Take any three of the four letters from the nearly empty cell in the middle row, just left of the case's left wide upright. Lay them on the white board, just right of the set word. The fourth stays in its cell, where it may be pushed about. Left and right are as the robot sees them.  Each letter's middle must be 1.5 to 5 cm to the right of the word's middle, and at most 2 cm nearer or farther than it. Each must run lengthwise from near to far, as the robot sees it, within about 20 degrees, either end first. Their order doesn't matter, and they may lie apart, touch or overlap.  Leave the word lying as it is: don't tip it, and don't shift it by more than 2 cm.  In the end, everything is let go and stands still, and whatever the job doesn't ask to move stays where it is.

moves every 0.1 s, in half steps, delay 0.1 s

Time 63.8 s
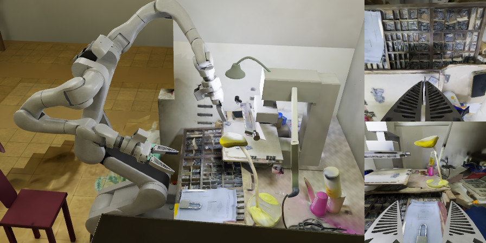C535 R496763557592536488487500401119e338722598 L559762639536593496510500599004e482631691

L518514496e508510481
L516514498
L512512499
L510510499
L508510501
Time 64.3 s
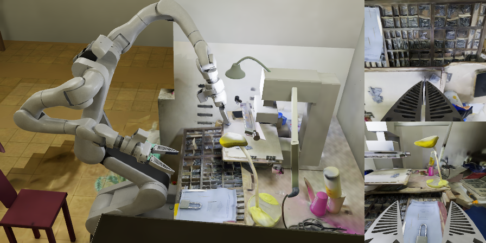C535 R496763557592536488487500401119e338722598 L562765638536593496511500599005e484633688

L506512501
L506512501
L508510501
L506506501
L502504502
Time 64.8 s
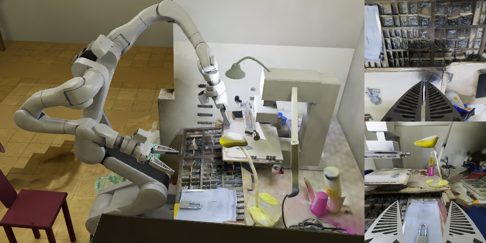C535 R496763557592536488487500401119e338722598 L563767637535593496511501599005e485635688

L502502502
L502500504
L502500504
L502500502
hold
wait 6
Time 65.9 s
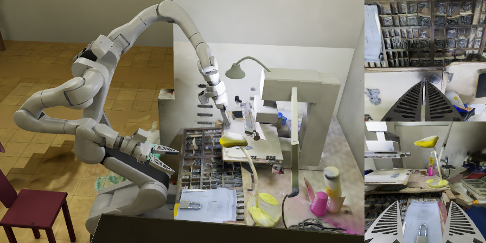C535 R496763557592536488487500401119e338722598 L564767637536593496511500599005e486635687

hold
L500506502
L502510502
L500510500
L502508500
L502504500500500500514
L502502500500500500505
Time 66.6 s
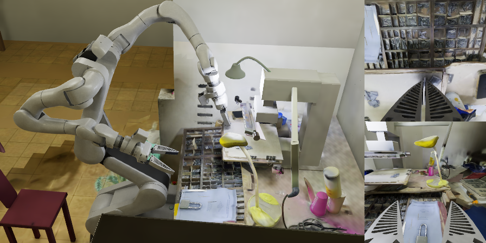C535 R496763557592536488487500401119e338722598 L563769638535593496512500599007e486636687

hold
hold
hold
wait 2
L494486501
L488472501
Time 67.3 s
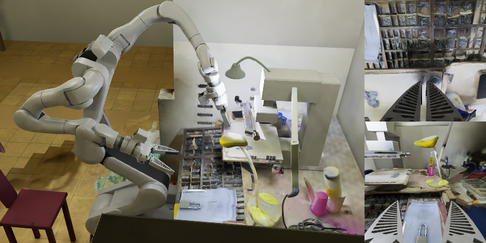C535 R496763557592536488487500401119e338722598 L564769638536593496512500599009e486635688

L473464507
L461464509
L449474516
L442486521
L447518514500496504500
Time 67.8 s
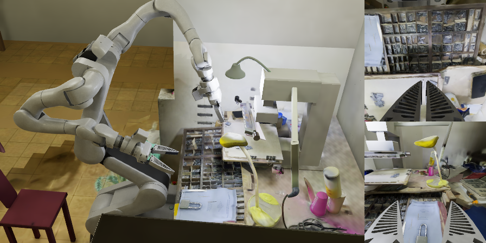C535 R496763557592536488487500401119e338722598 L554763640535593496513499599009e481630692

L457544507501496508500
L468542506501498508500
L476552501499498510500
L481566496499496512500
L483570496501496512500e529536471
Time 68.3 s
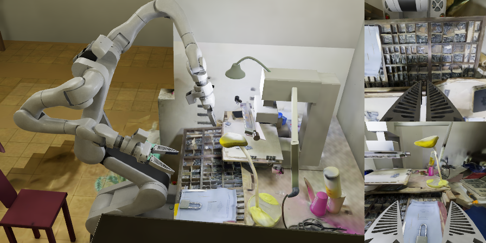C535 R496763557592536488487500401119e338722598 L546773642530595497511500599009e483632692

L482572500501498512500e527538471
L480572504501498512500
L481574506501498512500
L482572514499498512495
L481570524499498510495
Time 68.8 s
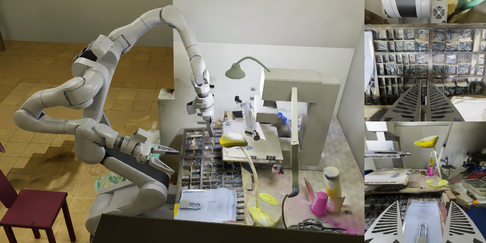C535 R496763557592536488487500401119e338722598 L543791643521598498509500600006e490642687

L481566528501498508496
L484562536501498506500
L487558544
L488548540500498502500
L490552531498498504507
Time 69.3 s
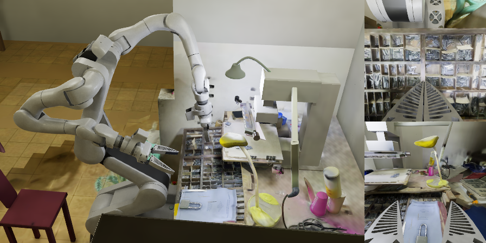C535 R496763557592536488487500401119e338722598 L539806652515599499509500600000e495651689

L493560531
L495546525
L501546510
L508550503
L504540504
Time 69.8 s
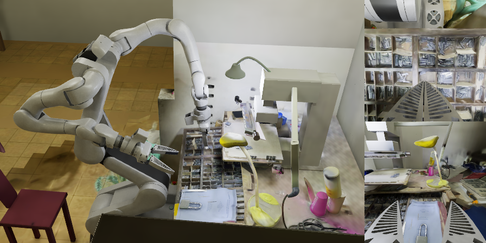C535 R496763557592536488487500401119e338722598 L538819657514599498508501600000e498659690

L502534502
L506532499
L506530501
L504518502
L504514500
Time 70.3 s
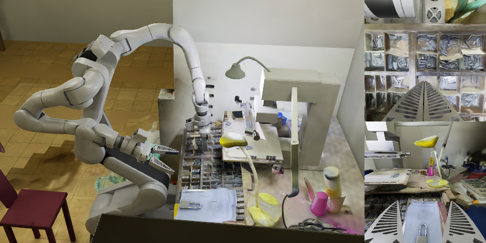C535 R496763557592536488487500401119e338722598 L539827657513599498508501600000e500666688

L506514499
L506514499
L504514500
L504510500
L504510500
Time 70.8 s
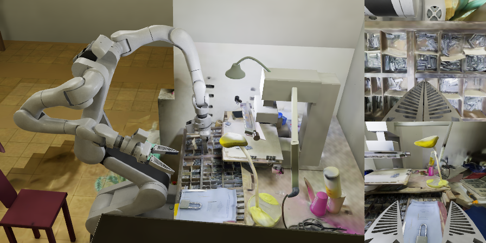C535 R496763557592536488487500401119e338722598 L539830657513599498508501600000e500669687

L506510499
L504510500
L504504500
L504500500
L504500500
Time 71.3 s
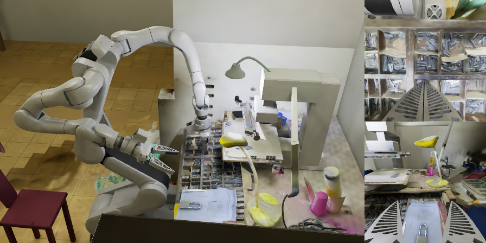C535 R496763557592536488487500401119e338722598 L539832657513599498508501600000e500671686

hold
hold
L504500500
L504500500
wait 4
L504504498
L508508497
L504510496
L500510496
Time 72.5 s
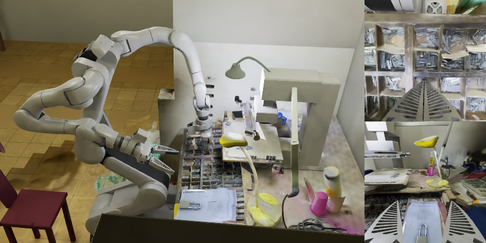C535 R496763557592536488487500401119e338722598 L541833657515599498508501600000e501672686

L498508496
L496504496
L492504497500500502500
L490506497
L490506497
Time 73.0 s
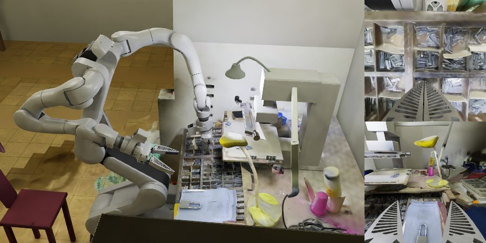C535 R496763557592536488487500401119e338722598 L541835657514599498508501600000e501674685

L490504499
L490504499500498502500
L492504501
L494502501
L496502502500496500500
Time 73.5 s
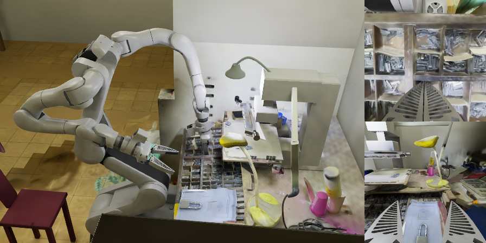C535 R496763557592536488487500401119e338722598 L540836657514599499508500600000e501675685

L496502502498492500500
L498500504498490500500e502504518
L498500504498486500500
L497502506498484502500
L496502504498482502500
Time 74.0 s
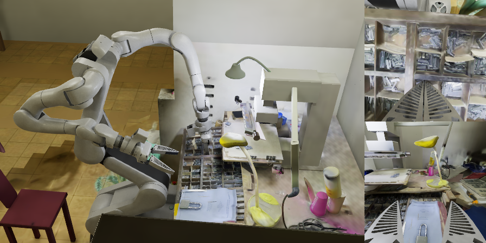C535 R496763557592536488487500401119e338722598 L541836657515599498500502600000e501675687

L498502504498480502500
L498502504498480500500
L497502506498480500500
L497502506498482502500
L499502506496482502500
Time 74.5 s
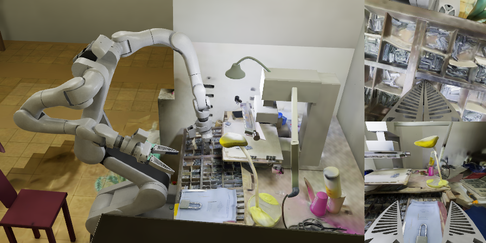C535 R496763557592536488487500401119e338722598 L541836658515599499485504599000e501676690

L499502506496480502500
L499502508498480500500
L497502508498480500500
L497502506498480502500
L497502506498480502500
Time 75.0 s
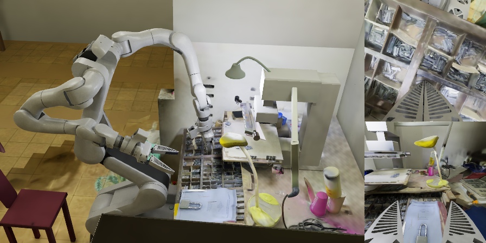C535 R496763557592536488487500401119e338722598 L542836658515599498469506595000e501676693

L497502506498482502500
L497502506498482502500
L497502506498482502500
L495502507498484502500
L494502505498486502500
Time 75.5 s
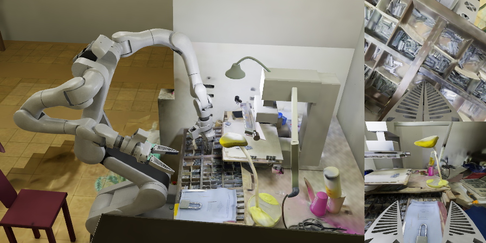C535 R496763557592536488487500401119e338722598 L543836659514599498455508589000e501677695

L494502505500492502500
L494502503
L494502503
L492502503
L492502501
L494502503
L494502503
L492502501
L492502501
L494502503
L494502503
L492502501
L492502501
L492502503500496500500
L490502503498492500500
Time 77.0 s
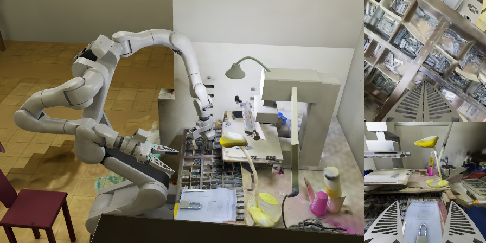C535 R496763557592536488487500401119e338722598 L543836660514599499451508587000e501678695

L488502503498488502500
L488502503498486504500
L490502501498484502500
L490502503498482502500
L490502503496482502500
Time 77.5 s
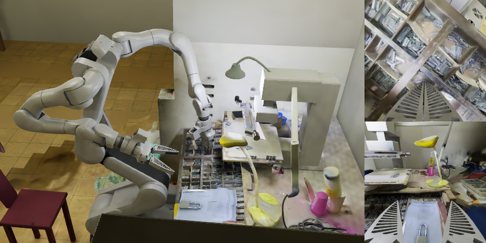C535 R496763557592536488487500401119e338722598 L542836660515599499442509581000e501678697

L492502501496482502500
L492502501496482502500
L492502501498482502500
L494502503498480502500
L494502503496480502500
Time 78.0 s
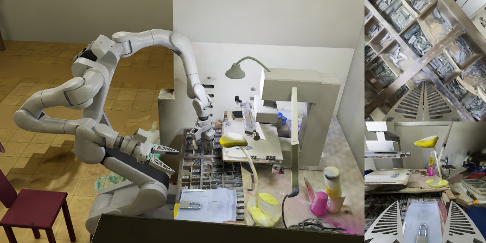C535 R496763557592536488487500401119e338722598 L542836660514599499431511571000e501679699

L492502503496482502500
L492502503498482502500
L492502501498480500500
L494502501496480500500
L492502503496482502500
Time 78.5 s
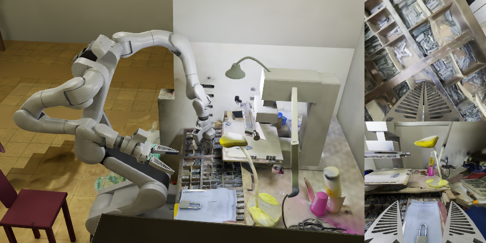C535 R496763557592536488487500401119e338722598 L542836661515599499420513559000e501680701

L492502503496482502500
L494502503498482502500
L494502501498484502500
L496500498498490502500
L500496498
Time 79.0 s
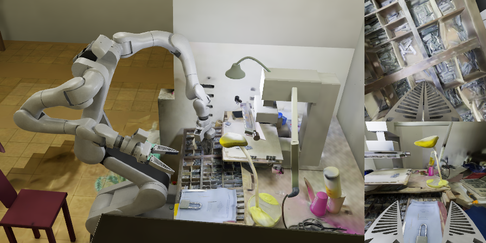C535 R496763557592536488487500401119e338722598 L542836661514599499413513547000e500681702

L500492498500502502500
L498488496500506502500
L497486492502520500500
L495488489504532500500
L495488489502534502500
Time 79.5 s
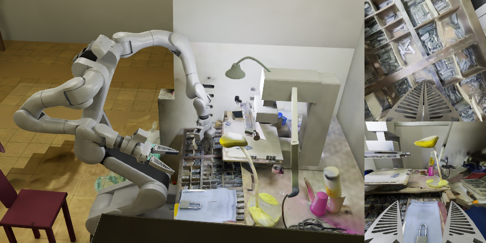C535 R496763557592536488487500401119e338722598 L542834662514599499417512554000e500679701

L499486490502534500500
L501488494504534500500e502476480
L499490492504536502500e501478476
L503488490504536500500
L501490492504534500500
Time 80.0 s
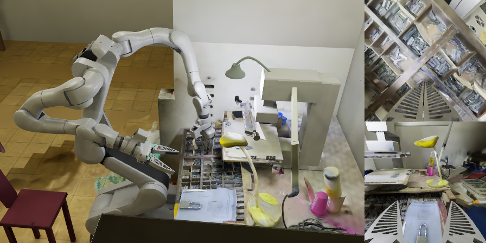C535 R496763557592536488487500401119e338722598 L542833661514599499438510578000e501675697

L499494492504534500500
L499496494504534502500
L499496494504534502500
L499496494504534500500
L499498494504534500500
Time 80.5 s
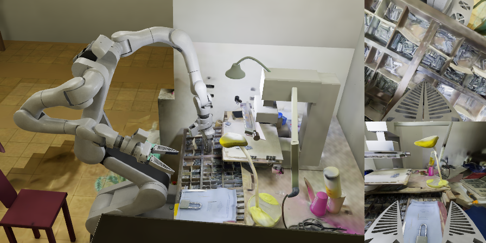C535 R496763557592536488487500401119e338722598 L542832660514599499464506593000e501673693

L499500494504534502500
L499500494504534502500
L500502496504534500500
L504502496504534500514
L506502495504534502513
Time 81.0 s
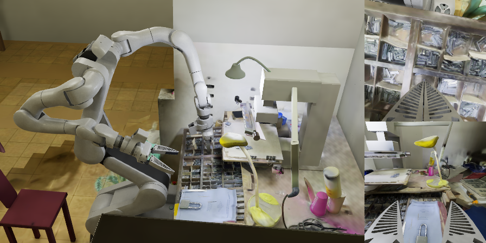C535 R496763557592536488487500401119e338722598 L543833659514599498495502600002e501673689

L504504496504528502508
L498506498504522502500
L494506499502512502500
L494504501
L494502503
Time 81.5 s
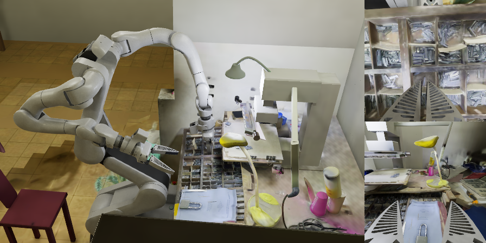C535 R496763557592536488487500401119e338722598 L544834658514599498513500599011e501674685

L494500503
L494500503
L494500503
L494500503
L494500501
L496500500
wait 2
L498502500
L498504500
L500504500500502500500
L502506498
L498506500
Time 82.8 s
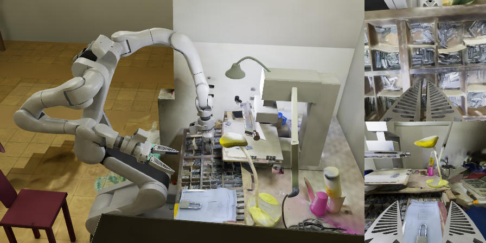C535 R496763557592536488487500401119e338722598 L544834658514599498514500599011e501674685

L494506501
L494506501
L496506500500500502500
L498506500
L496506498
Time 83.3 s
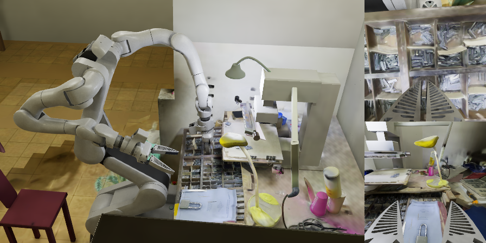C535 R496763557592536488487500401119e338722598 L543835658513599498515500599011e501675684

L496504498
hold
L498502498
L498502498e501504510
Le501506510
L496502498
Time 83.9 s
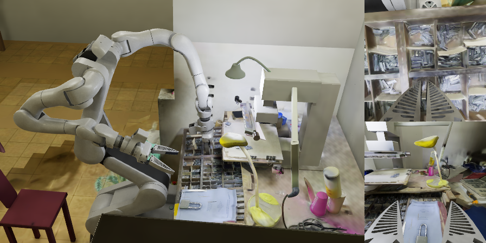C535 R496763557592536488487500401119e338722598 L542836658513599499515500599011e501676685

L496502498500500500495
L496504498500500500495
L498502498500500500495
hold
hold
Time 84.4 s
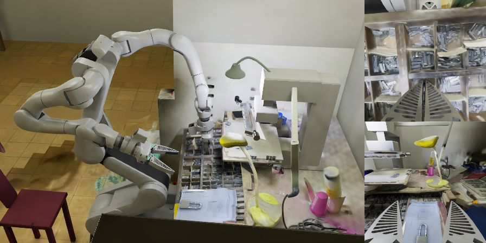C535 R496763557592536488487500401119e338722598 L542836659513599499515499599003e501676685

hold
L504498498
L506496497500500498507
L508494497
L512492497
L512490497
L508490497
L502488498
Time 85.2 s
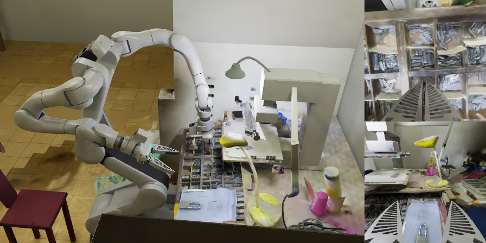C535 R496763557592536488487500401119e338722598 L543835658513599499515499599003e501675686

L500486498
L502488500
L504492502
L502496500
hold
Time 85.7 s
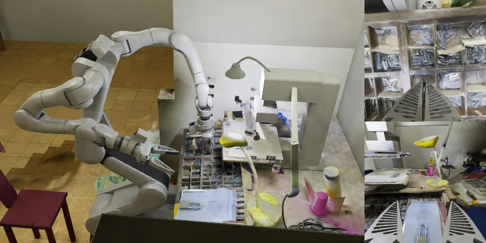C535 R496763557592536488487500401119e338722598 L543834658513599499516499599003e501674686

L502496500
L502496500
L502496500
L504496500
L504496502
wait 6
L498496500
L496492500
L494488501
L494486501
L496482500
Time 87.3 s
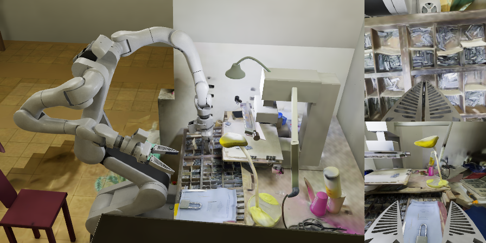C535 R496763557592536488487500401119e338722598 L542832658513599499516499599003e501672687

L496482500
L498480502
L498476502
L496470502
L496464500
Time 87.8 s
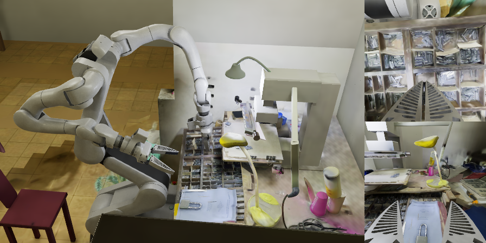C535 R496763557592536488487500401119e338722598 L541826658513599498515499599003e500667688

L497452494
L495444489
L497432474500498498500
L500426464
L508422447
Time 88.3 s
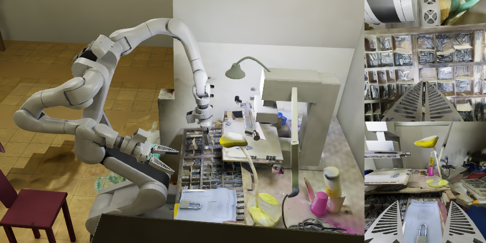C535 R496763557592536488487500401119e338722598 L540812655514599499514499599003e497656690

L509420437500498498500
L513414436500498496500
L515408442499498494500
L515400456499500490500
L515394470499500488500
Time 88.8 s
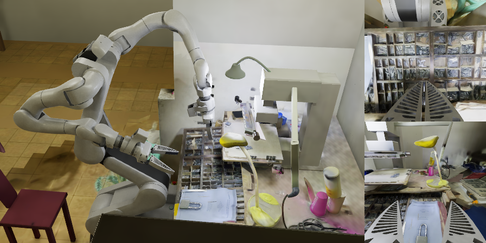C535 R496763557592536488487500401119e338722598 L542790640517598498511500599003e491644686

L518390484498500486500
L524388495498500482500e447428512
L538404496498498484500e456446505
L552420494499500488500
L551462492499500494500
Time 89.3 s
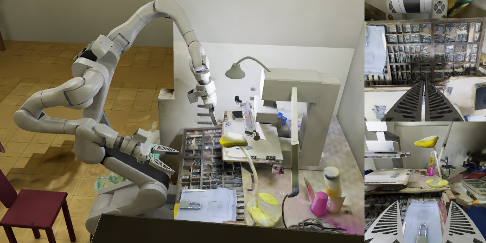C535 R496763557592536488487500401119e338722598 L549765637529596497511499599003e482630688

L545494491
L533512492
L518512496
L512514497
L512518497
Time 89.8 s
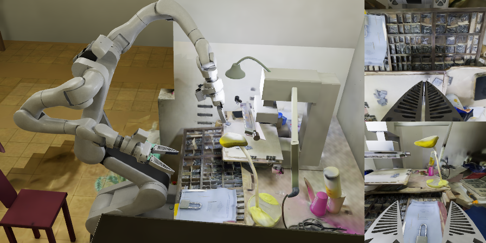C535 R496763557592536488487500401119e338722598 L558763635531595497510500600003e483632686

L512518497
L510516497
L508514497
L504514498
L504516500
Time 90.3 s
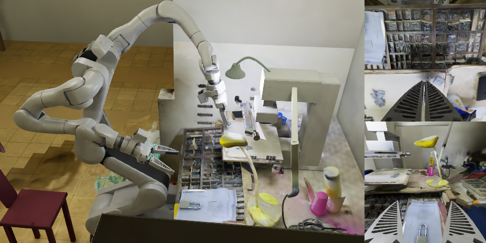C535 R496763557592536488487500401119e338722598 L561765635531595497510500600003e485635684

L504516500
L504514500
L502510502
L500506502
L500504502
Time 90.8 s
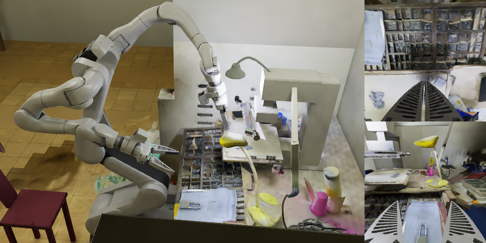C535 R496763557592536488487500401119e338722598 L561767634531595497510500599003e486636683

L500504502
L500504502
L500504500
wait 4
L500506502
L500510502
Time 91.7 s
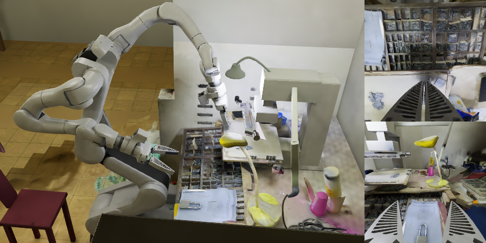C535 R496763557592536488487500401119e338722598 L561768634531595497511499599003e486636683

L500510502
L500508500
L500504500500500500514
L500502500500500500506
hold
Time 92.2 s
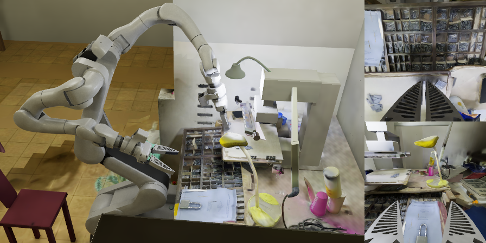C535 R496763557592536488487500401119e338722598 L561769634531595497511500599009e487637683

hold
hold
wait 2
L494482501
L486462502
L470444505498500500520
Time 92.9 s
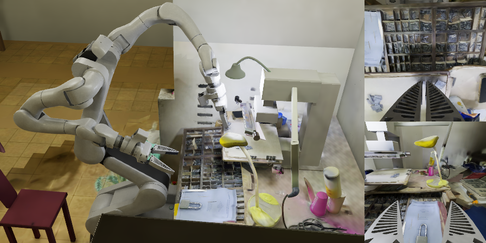C535 R496763557592536488487500401119e338722598 L561768635531595497511499599008e486636684

L455436507498500500520
L453446507500500500528
L460458507498500498520
L476476503498498498510
L494488501
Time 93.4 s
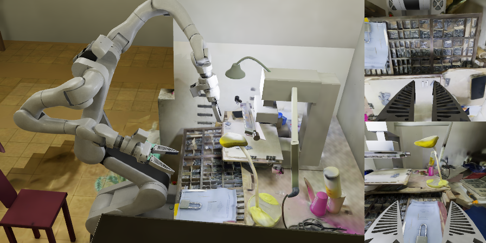C535 R496763557592536488487500401119e338722598 L551757637531595497512499599044e479627689

L500494500
L498496500
L498496500
L498496498
hold
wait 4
